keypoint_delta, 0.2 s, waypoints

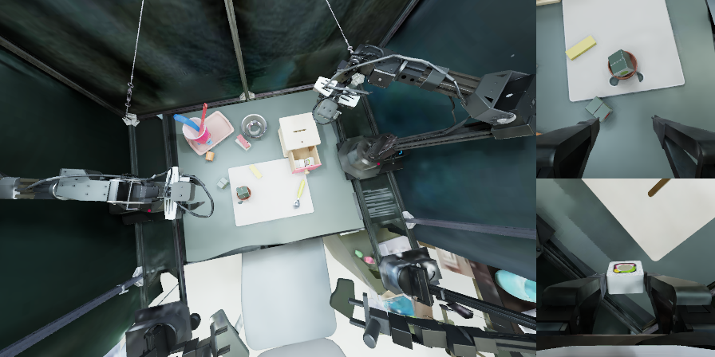R 231 546 371, -1 100 1, -87 -2 50, 37. L -232 530 33, 51 86 2, 3 0 -100, 53. Camera 715, 0 99 16, 100 0 0

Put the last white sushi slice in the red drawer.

R471494437492500518510501477 L500500500500500505500500496
